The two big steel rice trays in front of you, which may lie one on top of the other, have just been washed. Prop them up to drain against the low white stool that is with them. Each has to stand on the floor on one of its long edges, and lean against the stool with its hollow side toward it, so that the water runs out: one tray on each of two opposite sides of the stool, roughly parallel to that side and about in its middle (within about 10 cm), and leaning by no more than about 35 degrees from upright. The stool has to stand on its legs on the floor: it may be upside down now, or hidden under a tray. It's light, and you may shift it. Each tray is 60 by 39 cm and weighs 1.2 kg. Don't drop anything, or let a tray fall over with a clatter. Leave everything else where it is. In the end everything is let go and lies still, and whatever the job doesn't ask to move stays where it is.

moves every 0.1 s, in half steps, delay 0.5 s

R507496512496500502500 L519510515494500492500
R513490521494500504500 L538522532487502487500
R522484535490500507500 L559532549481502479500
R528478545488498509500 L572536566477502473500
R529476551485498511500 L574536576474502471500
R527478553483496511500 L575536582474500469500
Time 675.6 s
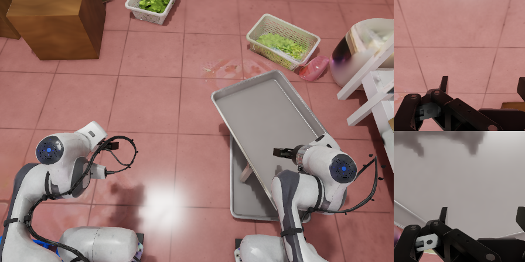C564 R596716335503588547400499508088e572672187 L419720342503590544400501505088e422672195

R525476553483494511500 L575536584472500469500
R521476553485494511500 L573534582474500469500
R521474553485494513500 L574532580474500471500
R521474551487494513500 L576530578476502471500
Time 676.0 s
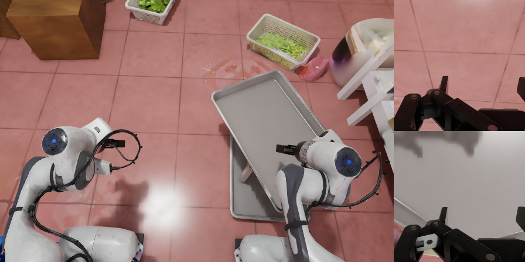C564 R598716338502589546400498509088e573669190 L425724345510592539401508506088e420668199

R521472549487494513500 L576528574478502471500
R525472547489492515500 L580528566480504469500
R527472547489492517500 L583526560480504467500
R526472543491494517500 L581522552482504469500
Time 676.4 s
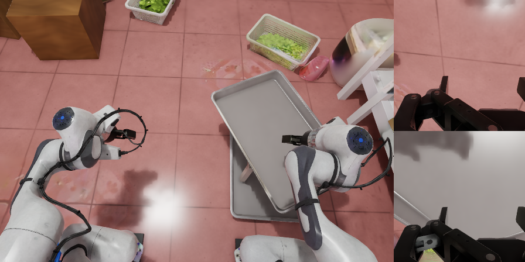C564 R604713345499592539401494510088e577659202 L437731355525593526403525505088e416655219

R530472540491494517500 L584520542484506467500
R532472540493494516500 L590516535486506465500
R532474536493494516500 L588512527490504466500
R536474534495494516500 L591510521492504466500
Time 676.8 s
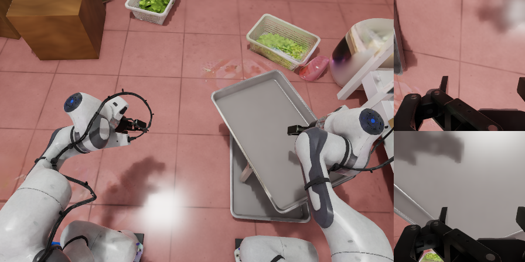C564 R608711351494594533401490510088e580653213 L448737363539591515408539501088e415649237

R538474532497494518500 L595506513494504464500
R536474530499492518500 L593504509494504464500
R540474528501492518500 L594502503496502464500
R539474526501494518500 L594502499498502464500
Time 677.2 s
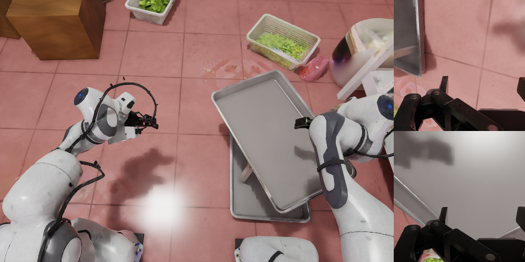C564 R614708356487595529402484510088e583650222 L461741368553584508415553499088e417647250

R539474524501494518500 L594500495498502464500
R541474522503494520500 L595502487500500464500
R541474520505494520500 L593502481502500464500
R543476518505494520500 L593500475502500464500
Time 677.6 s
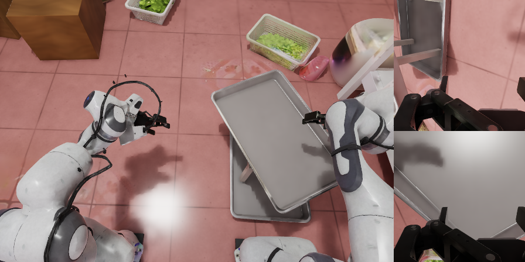C564 R620706359480594528403476510088e586648230 L475743369567574505426567497088e420646257

R545476516505494518500 L593498471504498464500
R545476516507494518500 L592496469504498464500
R545476516507494518500 L592496467504498464500
R545476516507494518500 L594498465504498466500
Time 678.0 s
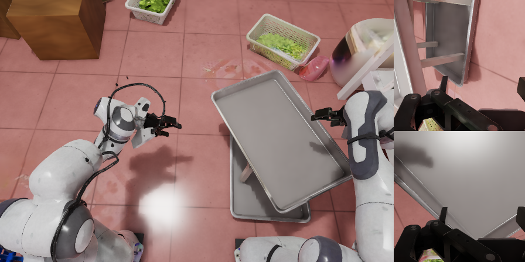C564 R627704361472592528406468509088e588647237 L489743367579562504439579496088e422646261

R547478516507494518500 L594498465504498466500
R547478516509494518500 L594498467506498466500
R549478515509494518500 L594498467506496466500
R551478513509496518500 L592500469506496466500
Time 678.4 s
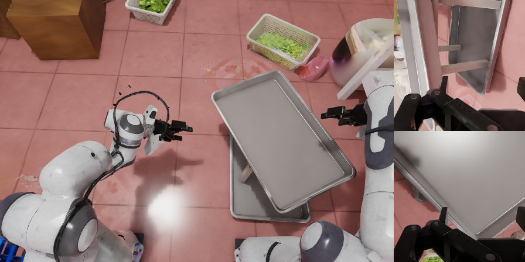C564 R634702362464588530409460507088e589647243 L503743363588546505454589496088e424646263

R551480511507496516500 L586500469504496468500
R541484510505496510500 L563500479505498476500
R535486510504496508500 L553500485505498480500
R529486512506496508500 L546498490505496482500
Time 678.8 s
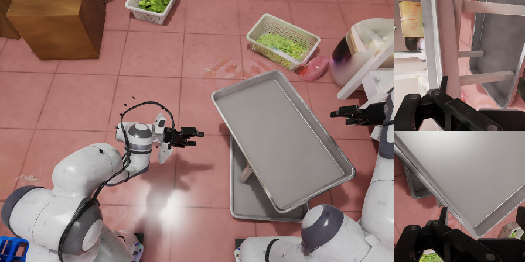C564 R641699362455583533413451505088e591647251 L517742358595530507470595497088e427647265

R525484511506496508500 L544496490505496482500
R524486507506496508500 L542498490503496484500
R522486505504496506500 L536498490503498486500
R518488505504496506500 L528500493503498488500
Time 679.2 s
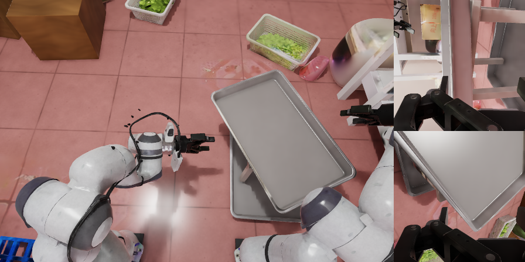C564 R648698363449579535417444504088e593649260 L529742353598516508484599498088e432647269

R514488505504496504500 L524498495503496490500
R514488505506496504500 L524498497503496490500
R512488505506496504500 L524498495503496490500
R512488503506496506500 L524498495503498490500
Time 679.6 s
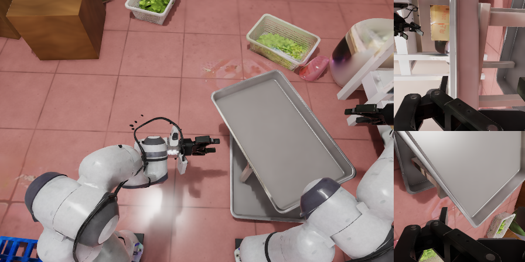C564 R651697363446576536419441503088e594650265 L535742351599508509492600498088e436648271

R510488503504496504500 L518500497504498492500
R508490504504496504500 L512500501504498494500
R504490504504496502500 L508498504504496496500
R502490504504496502500 L506496504
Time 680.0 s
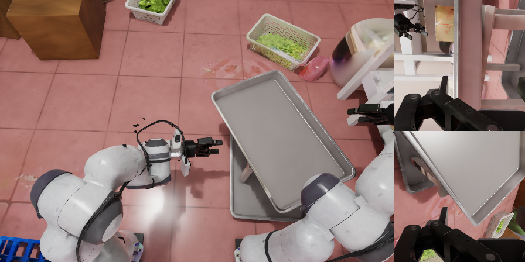C564 R653697364445575536420440503088e595651268 L538741349599504510496600498088e438649273

R502490504504496502500 L506496504
R502490504504496502500 L508496504
R504492502 L506498502
R504496502 L504500500
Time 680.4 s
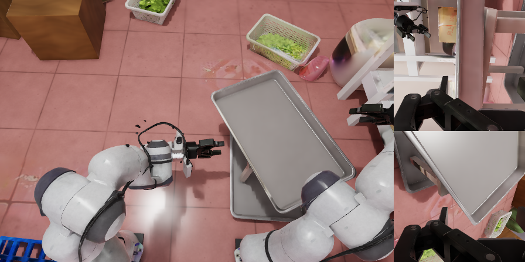C564 R654696364444574537421439503088e596652270 L540742348600502509498600499088e439649274

hold
hold
hold
hold
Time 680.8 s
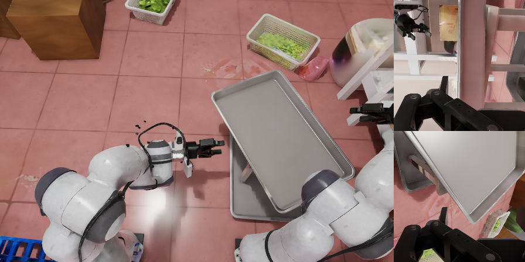C564 R654696364443574537421439501088e596652271 L541741349599501511499600500088e439649274

hold
hold
L520498501
L540498502
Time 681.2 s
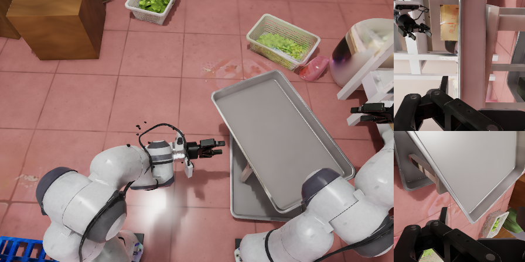C564 R654695364443573537421439500088e597652272 L541741349599500511500600500088e440649274

L558498501
L570500504
L575504508
L571506510
L553506511
L545506512
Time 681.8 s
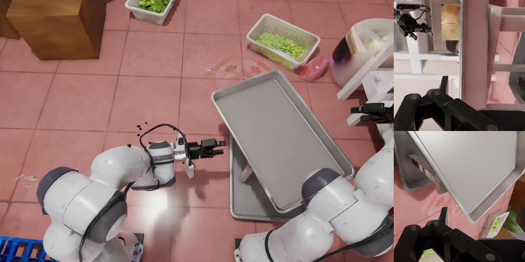C564 R654695364443573537421439500088e597652272 L543740349599499512501600500088e440649274

L537506512
L535504512
L533502510
L528502508
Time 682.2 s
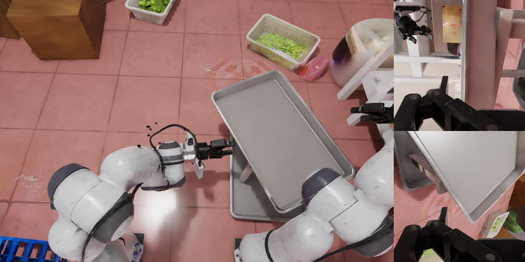C564 R654695364443573537421439500088e597652272 L553740348599498511502600500088e444651275

L526502509
L525502509
L525502509
L523504509
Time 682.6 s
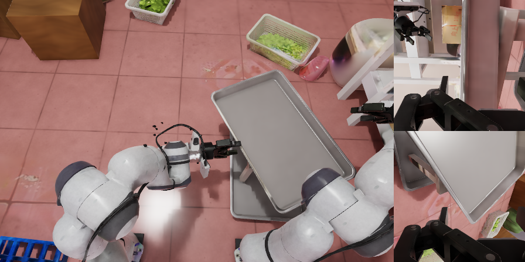C564 R654695364443573537421439500088e597652272 L558740348599498511502600500088e447652277

L517504509
L511504509
L509502510
L506502508
